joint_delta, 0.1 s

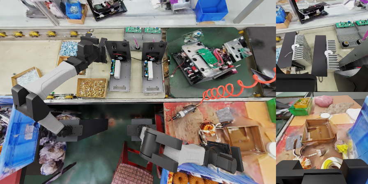R joints -107 91 52 4 -15 -9, -89 -667 162, 1 -83 -55, -100 0 -1, 37. L joints -28 115 89 -13 -13 -9, 492 31 174, 77 -15 -62, -20 -98 -1, 74. Camera 82 -227 853, 23 0 -97, -1 -100 0

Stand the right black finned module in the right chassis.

L504512513495505499501
